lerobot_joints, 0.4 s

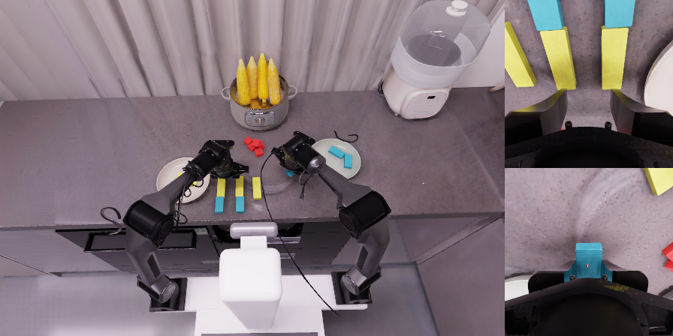R joints 30 103 -86 -14 63 70, 374 -137 76, 32 -8 -95, 57 81 12, 28. L joints -32 105 -86 6 61 -30, 358 94 68, 28 -6 -96, 9 100 -4, 48. Camera -180 -1 913, 56 1 -83, -3 -100 -3
{"right_j1.pos": 30.2, "right_j2.pos": 103.1, "right_j3.pos": -85.6, "right_j4.pos": -13.5, "right_j5.pos": 63.4, "right_j6.pos": 70.2, "right_grip.pos": 32, "left_j1.pos": -32.5, "left_j2.pos": 104.7, "left_j3.pos": -85.6, "left_j4.pos": 5.7, "left_j5.pos": 61.3, "left_j6.pos": -30.4, "left_grip.pos": 56}

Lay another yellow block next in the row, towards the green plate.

{"right_j1.pos": 30.3, "right_j2.pos": 103.2, "right_j3.pos": -85.1, "right_j4.pos": -13.5, "right_j5.pos": 63.1, "right_j6.pos": 69.5, "right_grip.pos": 0, "left_j1.pos": -13.1, "left_j2.pos": 95.0, "left_j3.pos": -74.1, "left_j4.pos": 0.1, "left_j5.pos": 56.2, "left_j6.pos": -2.1, "left_grip.pos": 58}
